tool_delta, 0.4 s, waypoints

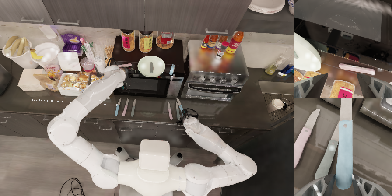R 300 1142 509, 4 77 64, 93 -27 27, 19. L -103 841 662, 15 71 68, -96 26 -6, 38. Camera 1216, 2 87 50, 100 -2 0

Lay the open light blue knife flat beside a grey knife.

R474512524508481528481 L464517523510503533501
